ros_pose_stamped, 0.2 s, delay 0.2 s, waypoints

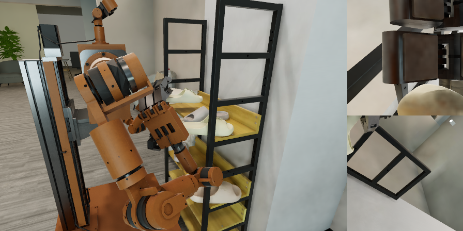R 210 -181 971, 57 82 -8, -32 13 -94, 96, tips -132 -38 142, -201 -146 123, -179 -177 120, -152 -202 108. L 357 186 919, 66 75 0, -10 9 99, 0, tips -138 71 116, -139 109 117, -64 80 87, -42 104 76. Camera -31 -916 1230, 35 87 -34, 93 -37 0
right_pose: {position: {x: 0.2096, y: -0.1814, z: 0.9711}, orientation: {x: -0.654, y: 0.338, z: -0.090, w: 0.671}}
right_gripper: {position: 0.0955}
right_thumb: {thumb_x: -0.1320, thumb_y: -0.0379, thumb_z: 0.1424}
right_index: {index_x: -0.2014, index_y: -0.1459, index_z: 0.1231}
right_middle: {middle_x: -0.1789, middle_y: -0.1771, middle_z: 0.1200}
right_ring: {ring_x: -0.1516, ring_y: -0.2022, ring_z: 0.1079}
left_pose: {position: {x: 0.3571, y: 0.1861, z: 0.9195}, orientation: {x: 0.205, y: 0.679, z: 0.642, w: 0.293}}
left_gripper: {position: 0.0000}
left_thumb: {thumb_x: -0.1380, thumb_y: 0.0709, thumb_z: 0.1162}
left_index: {index_x: -0.1386, index_y: 0.1088, index_z: 0.1172}
left_middle: {middle_x: -0.0638, middle_y: 0.0801, middle_z: 0.0871}
left_ring: {ring_x: -0.0423, ring_y: 0.1040, ring_z: 0.0764}

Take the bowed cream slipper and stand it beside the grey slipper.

right_pose: {position: {x: 0.2095, y: -0.1814, z: 0.9712}, orientation: {x: -0.653, y: 0.336, z: -0.089, w: 0.673}}
right_gripper: {position: 0.0947}
right_thumb: {thumb_x: -0.1322, thumb_y: -0.0379, thumb_z: 0.1424}
right_index: {index_x: -0.2013, index_y: -0.1458, index_z: 0.1232}
right_ring: {ring_x: -0.1506, ring_y: -0.2014, ring_z: 0.1085}
left_pose: {position: {x: 0.3370, y: 0.1639, z: 0.9586}, orientation: {x: 0.329, y: 0.620, z: 0.547, w: 0.456}}
left_thumb: {thumb_x: -0.1386, thumb_y: 0.0707, thumb_z: 0.1161}
left_index: {index_x: -0.1389, index_y: 0.1091, index_z: 0.1172}
left_middle: {middle_x: -0.0645, middle_y: 0.0809, middle_z: 0.0875}
left_ring: {ring_x: -0.0428, ring_y: 0.1046, ring_z: 0.0767}
